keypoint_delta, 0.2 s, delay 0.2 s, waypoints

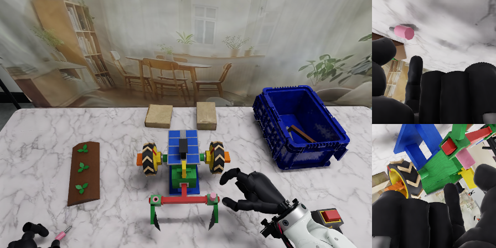R 101 553 277, -97 24 -4, 6 8 -100, 31, tips -18 -136 198, -7 -171 192, -30 -137 94, -13 -136 82, 2 -128 80. L -372 674 197, 39 66 64, -85 0 52, 29, tips -34 148 186, -23 175 182, -29 139 86, -18 136 76, 1 130 70. Camera 715, 0 73 68, 100 0 0

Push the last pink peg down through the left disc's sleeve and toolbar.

R499501500500499505500500496t501499500i501501499 L507524513493499503502499500t501501500i500499500
